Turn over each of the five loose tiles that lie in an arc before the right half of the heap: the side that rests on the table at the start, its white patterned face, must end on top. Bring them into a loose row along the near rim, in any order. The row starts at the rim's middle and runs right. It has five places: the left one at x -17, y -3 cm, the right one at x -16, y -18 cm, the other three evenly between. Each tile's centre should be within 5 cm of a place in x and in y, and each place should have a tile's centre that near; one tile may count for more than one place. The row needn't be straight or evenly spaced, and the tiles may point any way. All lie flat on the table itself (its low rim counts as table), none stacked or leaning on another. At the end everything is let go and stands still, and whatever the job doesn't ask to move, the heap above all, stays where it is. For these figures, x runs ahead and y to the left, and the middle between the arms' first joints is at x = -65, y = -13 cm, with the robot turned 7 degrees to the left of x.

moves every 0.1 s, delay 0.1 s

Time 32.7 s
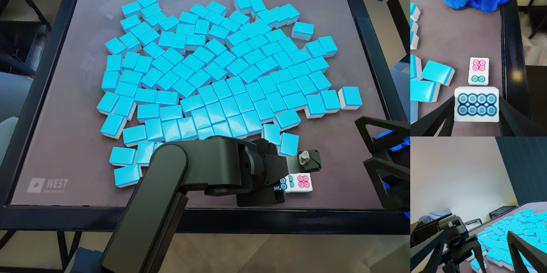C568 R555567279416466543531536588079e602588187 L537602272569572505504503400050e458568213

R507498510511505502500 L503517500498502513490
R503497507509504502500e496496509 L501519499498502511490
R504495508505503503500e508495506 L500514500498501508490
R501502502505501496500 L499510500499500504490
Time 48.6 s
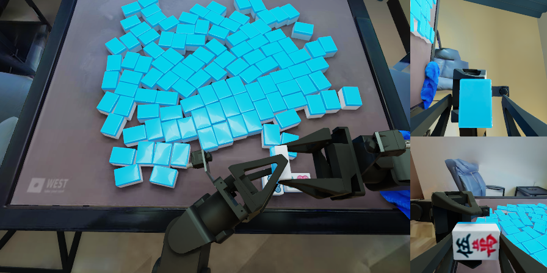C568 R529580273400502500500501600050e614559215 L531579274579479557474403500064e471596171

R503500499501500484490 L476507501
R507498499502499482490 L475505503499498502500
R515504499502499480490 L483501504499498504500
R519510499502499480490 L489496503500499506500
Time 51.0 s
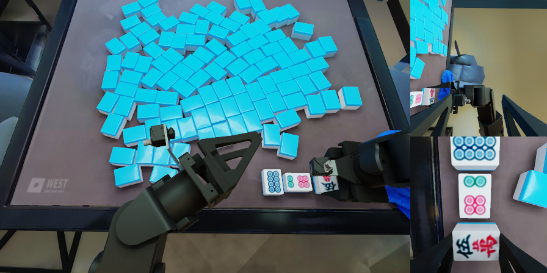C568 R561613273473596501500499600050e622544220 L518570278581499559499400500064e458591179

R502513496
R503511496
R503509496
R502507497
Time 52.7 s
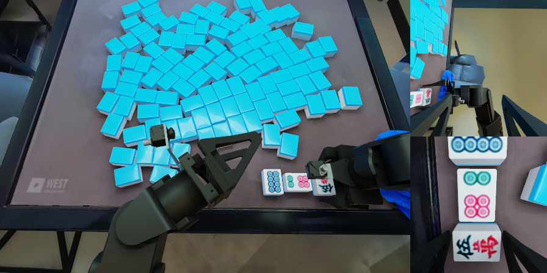C568 R562616272474597500500500600066e621545220 L518570278581499559499400500064e458591179

R500486503
R499474506
R490468518501503503500
R483464530503505505500
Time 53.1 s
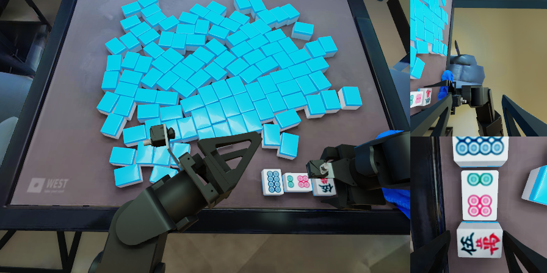C568 R561613272474597498501502600066e620545221 L518570278581499559499400500064e458591179

R477477533503508507500
R477490531502511508500
R484497526501511506500
R490496522501509505500
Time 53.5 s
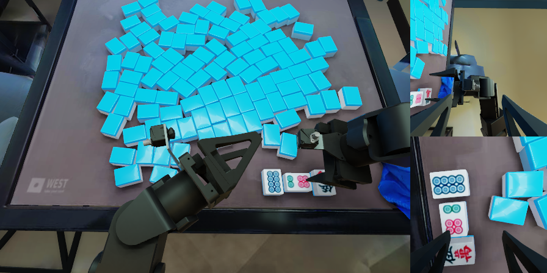C568 R553608282467594503511501599066e614542225 L518570278581499559499400500064e458591179

R492496519502507505500
R493496518502506504500
R494495515501506503500
R495494514501505503500
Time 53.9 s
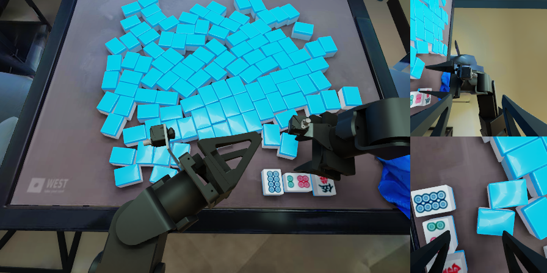C568 R549609286462592506519501598066e610543226 L518570278581499559499400500064e458591179

R495493513502504504500
R497494513502505503500
R498493510501503502500
R499497507
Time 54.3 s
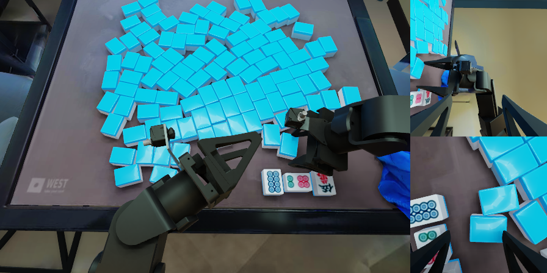C568 R547610289460591509524501597066e608543227 L518570278581499559499400500064e458591179

R499499506
R501497506
R501495505
R500495505
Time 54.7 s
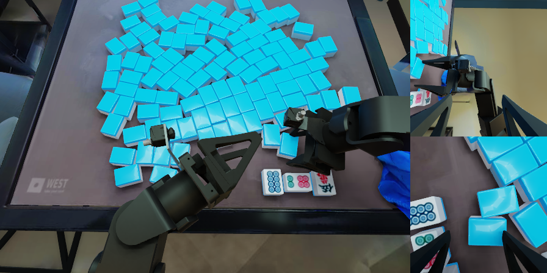C568 R547611290459591509524502597066e607543227 L518570278581499559499400500064e458591179

R500495505
R501495505
R501495505
R501496504
R500496504
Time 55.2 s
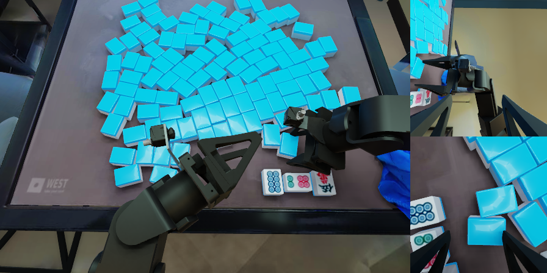C568 R547611290459591509525501597066e607543227 L518570278581499559499400500064e458591179

R499496503
R499497502
hold
hold
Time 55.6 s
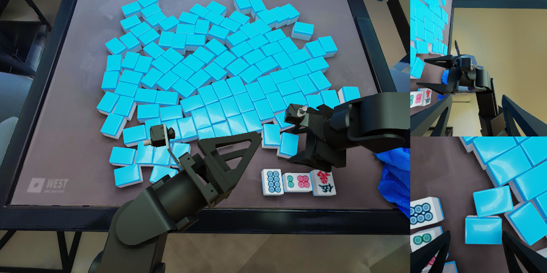C568 R547610291459591510525501597066e607543227 L518570278581499559499400500064e458591179

hold
R499505501
R499509501
R501512501
R503511501
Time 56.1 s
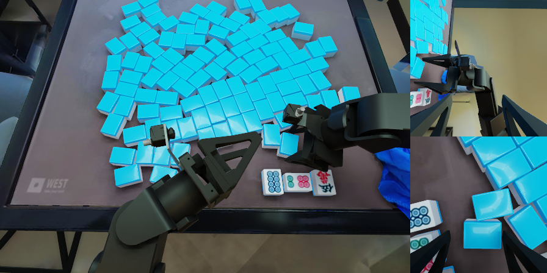C568 R546611292458590510525501597066e605543228 L518570278581499559499400500064e458591179

R504511501
R503511501
R502510500
R503509499
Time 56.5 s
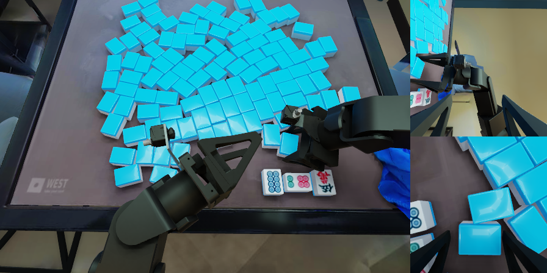C568 R546614293457590510525501597066e603543228 L518570278581499559499400500064e458591179

R503507499
R503505499
R502503499
R502502499
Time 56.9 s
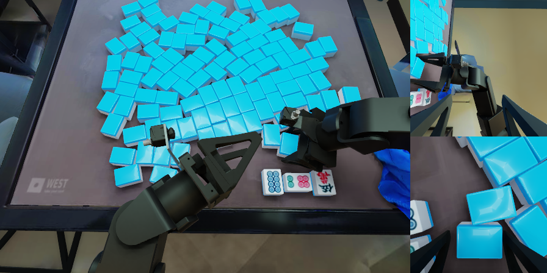C568 R546616293458590510526501597066e602543229 L518570278581499559499400500064e458591179

R502503499
R502503499
R502502499
hold
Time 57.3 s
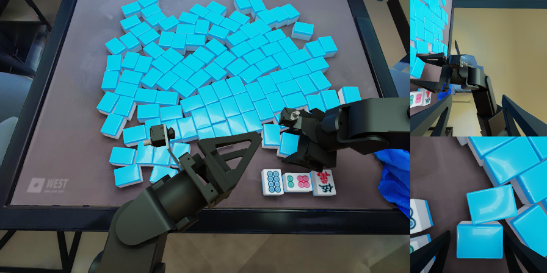C568 R547616292458590510525501597066e601543229 L518570278581499559499400500064e458591179

hold
hold
R501500500500500500474
R501500500500500500474
R501500500500500500487
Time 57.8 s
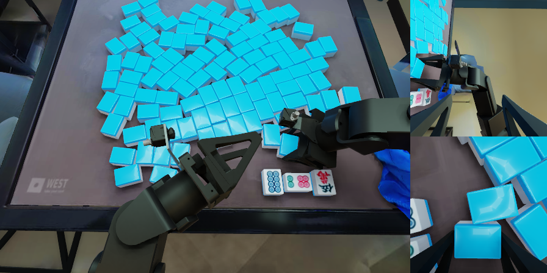C568 R547616292459590510525501597052e601543229 L518570278581499559499400500064e458591179

R501501499500500500492
R500501500500500500492
R499501499500500500492
R501489501 L500501500
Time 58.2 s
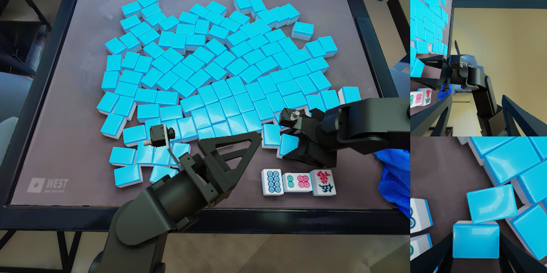C568 R547616292459591510525501597050e602542229 L518570278581499559499400500064e458591179

R501477502 L501502500499501499500
R499470503501500505490 L501504499498502498500
R497465505502500510490 L501505499497502496500
R493471501502499516490 L501508500495502495500
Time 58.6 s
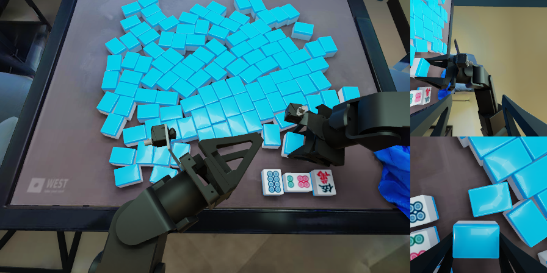C568 R548611292458590509525503597050e605542228 L519570278582499558498400501064e458591179

R490479497502500520490 L501512500494501496500
R490485492501501521490 L501513500495501496500
R489489486499500521490 L502512498495501495500
R487489483499500521490 L502514499494501494500
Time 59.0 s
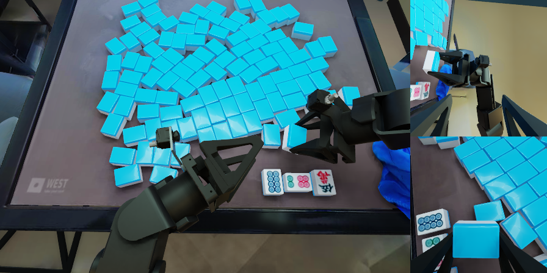C568 R545602291436576510524507597050e611544225 L520572277583498555494400505064e458591179

R485483486500500522490 L503515497494502494500
R485480484500500522490 L502519497494501495500
R486481485500501522490 L502519496494501495500
R486481482500500522490 L503518496493501494500
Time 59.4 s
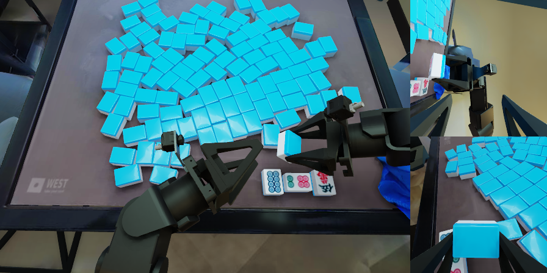C568 R539597286417554510521514597050e615550220 L521575276585496553489401510064e459592178

R486482482500500521490 L503517497494501494500
R486480484501500522490 L503517497494501494500
R487480484500500522490 L502517497493501494500
R488483486500500521490 L502516496493501495500
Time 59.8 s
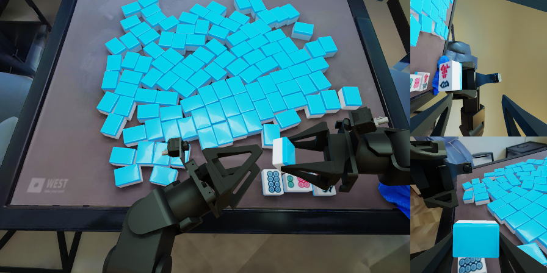C568 R534590280404527511516520597050e617557215 L522578275586493550483403515064e461593177

R488485486500500521490 L502515497494501495500
R487487489500500521490e487522489 L502514497494502494500
R489489490500500521490e484520491 L502514497494501494500
R493494497498502516490 L507509498495500496500
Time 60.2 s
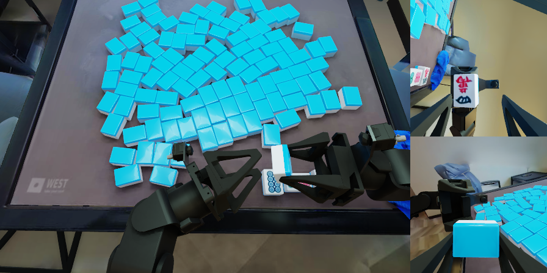C568 R530583274400497509508522597050e615563211 L522581274587491548479404521064e462593176

R499501499498502508490 L513506498496500497500
R501500500499502506490 L516504498497500497500
R500501500499501504490 L511504498497500497500
R499502500 L509503498
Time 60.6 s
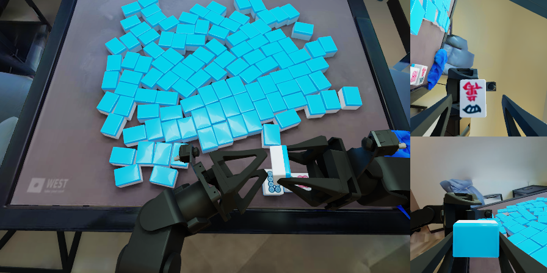C568 R529581273402485510506524597050e612566210 L525581275587490548476406523064e464593176

R500502501 L509504499
Re502496502 L511502498
Re503496503 L513501498
R499503497 L513501497
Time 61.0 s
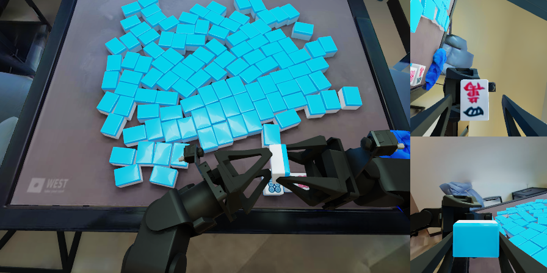C568 R528582273402483511507525597050e611566210 L527581275586490549475406524064e466594176

R503498502 L512502497
R503497502 L508502498
R501498502 L506502498
R501497501 L505503498
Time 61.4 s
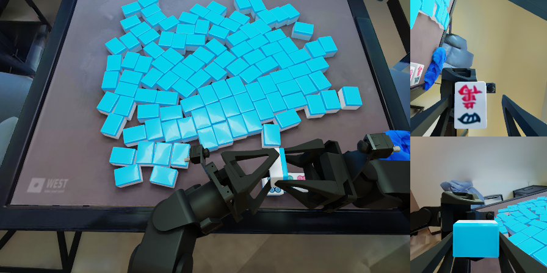C568 R529582273402484511506525596050e612566210 L529581275587490549475406525064e467594177

R499498500 L505503498
L505502498
L504502498
L502502499
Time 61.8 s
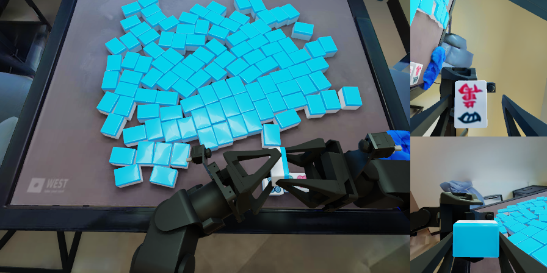C568 R529582273402484511507525596050e612566210 L530581274587489549474407525064e468594177

L500502499
hold
hold
L500502499
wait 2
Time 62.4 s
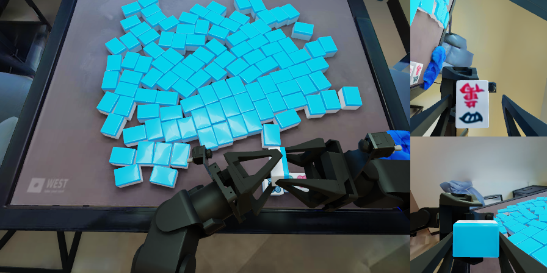C568 R529582273402484511507525596050e612566210 L530581274587489549474407525064e468594176

hold
hold
L500500500500500500462
L500500500500500500462
L500500500500500500476
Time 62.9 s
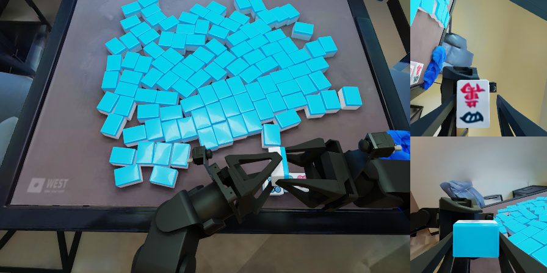C568 R529582273402484511507525596050e612566210 L531581274587489549474407526043e468594176

L499499501501500500492
L499499501501500500492
L499499501501500500492
hold
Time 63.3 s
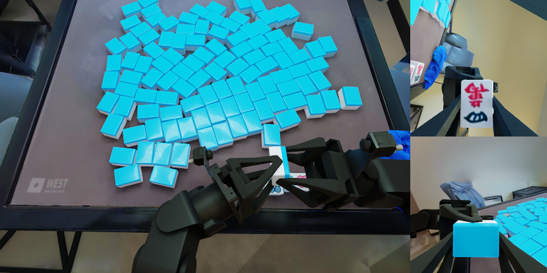C568 R529582273402483511507525597050e612566211 L531582274587490549474407526035e468594176

hold
hold
hold
R500501500500500499531
R500500500500500499531
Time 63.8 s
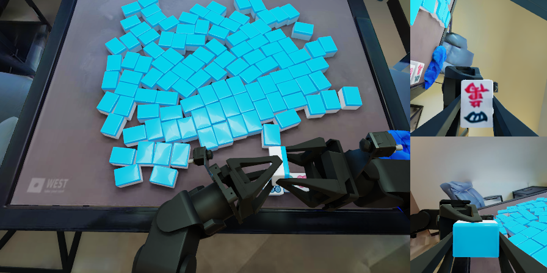C568 R529582273402483511507525596054e612566211 L531582274587489549474407525035e468594176

R500499500500499500522
hold
hold
hold
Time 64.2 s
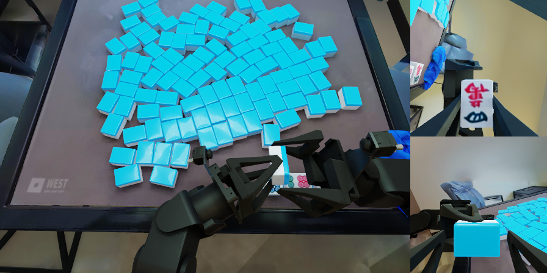C568 R529581273402484510506525597079e612565211 L531581274587489549474407525035e468594176

hold
R509498500 L500500500500500504490
R519495500 L500500500500501507490
R527494502500502500500 L500497499503502513490
R527495503501503500500 L497495501505502519490
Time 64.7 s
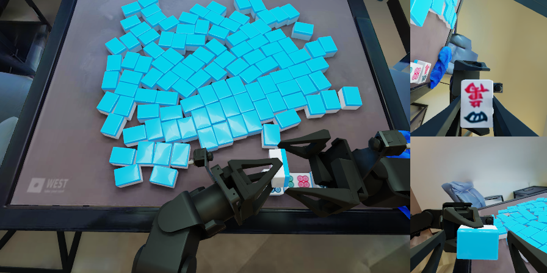C568 R533581273402484511507526596079e614565210 L531584273588497548481406528035e466594177

R517494501503502501500 L496493501506503520490
R510496500504502501500 L495494501506503519490
R511496502505503502500 L495498500506503519490
R514497503505504502500e511496497 L493501500505503520490
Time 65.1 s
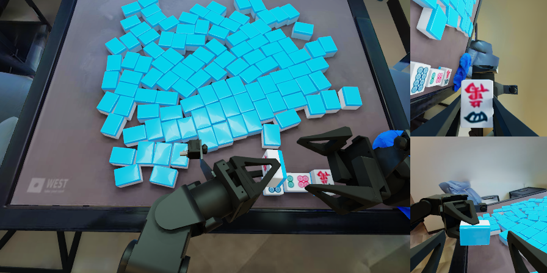C568 R539580274402484513509522597079e619563209 L529586274587520546510403524035e458590182

R518499504503505501500e512495496 L492503499505503520490
R518503500503502498500 L491502500506503520490
R517499503504502500500 L491504499504503520490
R518497506504503501500 L491505499504504519490
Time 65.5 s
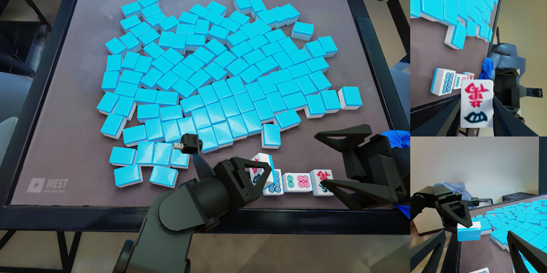C568 R546580276403482518515517597079e623562208 L525591273578543544539410519035e451585188

R522496508504505501500 L490505500505504519490
R526496510504506501500 L489508500504503520490
R525498509504505500500 L490508499504503520490
R523499510503505500500 L491507498504504520490
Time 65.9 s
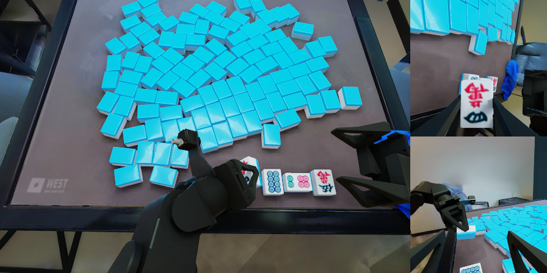C568 R553578277404479520518511598079e625560207 L520596273564563544564424515035e445579193

R523498511504505500500 L490507498504504520490e493486514
R524498510504505500500 L489507499504504520490e495486514
R522499509503506501500 L492508498503504518490
R520500508503505500500 L491507500504504519490
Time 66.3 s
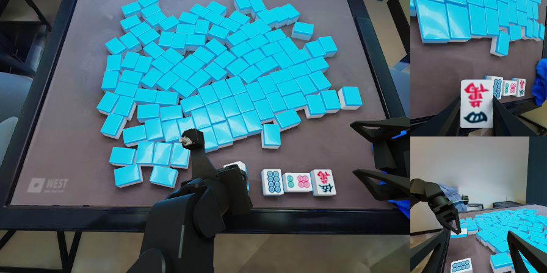C568 R560577280406476524523506597079e628558207 L516601273545577545584446509035e443573199

R517501506503505500500e506495499 L491506501504503520490
R516500507503505500500 L492505500503503520490
R511501503502503500500 L494505500503504520490
R506502502 L493505501503503521490
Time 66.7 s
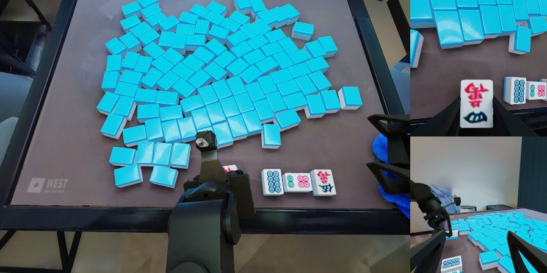C568 R565576283408474528529501596079e630557206 L512604272524585547596471504035e443567206

R504503500 L494512501502502519490
R503504500 L497517502502502515490
R503504500 L499519500501501512490
R503504500 L502512501500501507490
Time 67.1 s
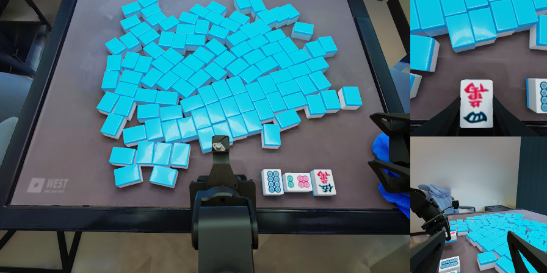C568 R566576283408473529530500595079e630557206 L509608273505586550600493501035e445561213

R503503500 L502507503500501503490
R503503500 L501504504
R503503500 L501507502
R502502500 L503508500
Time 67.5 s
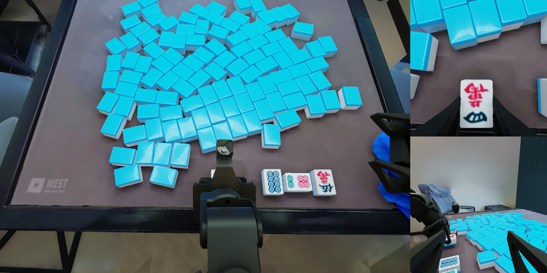C568 R566577283408474529530500595079e630557206 L509612273500587550600500501035e448562214

L503509500
L502511498
L501510498
L501506498
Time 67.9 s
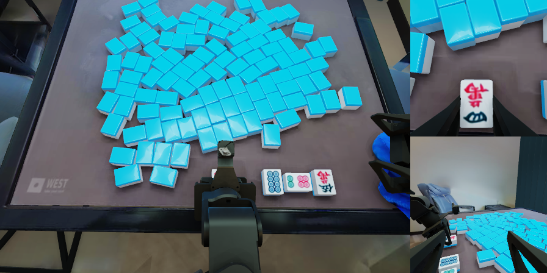C568 R567577283408474529530500595079e630557206 L509615273499586551600501500035e449563213

L502503500
L502503499
L502503499
L502503499
L501503499
L501503499
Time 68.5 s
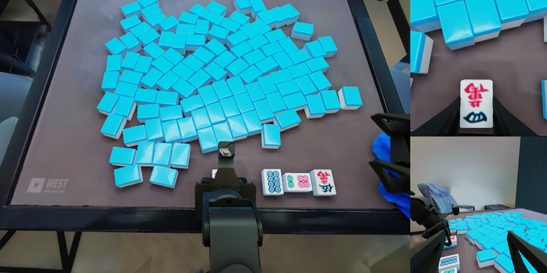C568 R567577283408474529530500595079e630557206 L509615273499586551600501500035e449563213

L500503499
L500503498
L499503498
L499503498
L499503498
L499502498
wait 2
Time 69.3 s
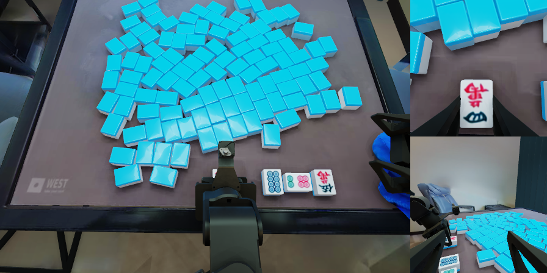C568 R567577283408474529530500595079e630557206 L510615273500586551600500501035e449563213

L499501500500500500520
L499501500500500500520
L499499501500500500514
L501494504
